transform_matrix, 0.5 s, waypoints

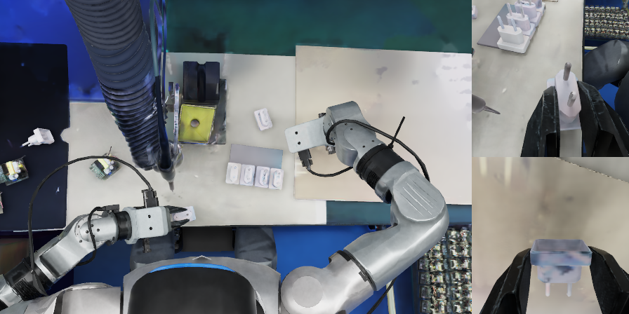R 267 -256 42, 1 -13 -99, 98 22 -2, 43. L 113 36 66, 11 -86 -50, -99 -13 1, 12. Camera 142 -4 857, 10 -8 -99, -1 -100 8
right matrix: -0.219 0.976 0.008 0.267 0.967 0.219 -0.134 -0.256 -0.133 -0.021 -0.991 0.042; gripper: 0.043
left matrix: 0.071 -0.991 0.110 0.113 -0.495 -0.131 -0.859 0.036 0.866 0.007 -0.500 0.066; gripper: 0.012

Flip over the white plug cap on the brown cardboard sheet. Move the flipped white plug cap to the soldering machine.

right matrix: -0.227 0.971 0.078 0.276 0.909 0.240 -0.340 -0.257 -0.349 -0.006 -0.937 0.038; gripper: 0.000
left matrix: 0.097 -0.987 0.127 0.108 -0.497 -0.158 -0.853 0.028 0.863 0.019 -0.506 0.044; gripper: 0.000
